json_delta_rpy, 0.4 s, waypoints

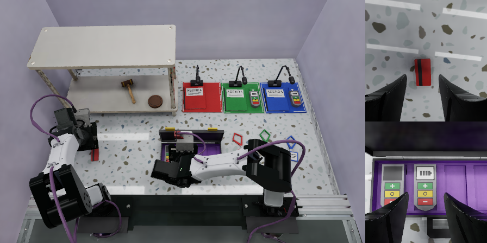R 185 9 66, 83 -2 -55, -2 -100 1, 51. L 231 388 59, 46 6 -89, 14 -99 0, 50. Camera -176 -5 964, 49 2 -87, 0 -100 -2

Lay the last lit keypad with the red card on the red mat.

{"right": {"position": {"x": 1.7, "y": -0.2, "z": -6.5}, "rotation": {"roll": 0.1, "pitch": 0.3, "yaw": 0.3}, "grip": 0.60}, "left": {"position": {"x": 0.5, "y": 0.1, "z": -7.3}, "rotation": {"roll": 0.3, "pitch": 0.1, "yaw": 0.3}}}
